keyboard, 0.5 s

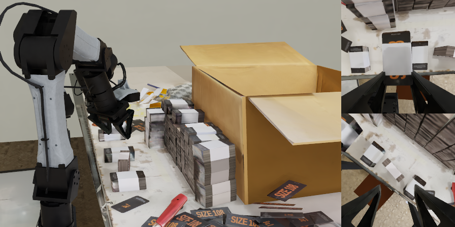R -144 373 1197, 25 91 32, 78 0 -62, 69. L -202 406 1400, 35 93 10, 19 3 -98, 46. Camera 508, 0 26 97, 100 0 0

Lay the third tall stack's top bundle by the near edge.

L> a7 f55 w2 x18
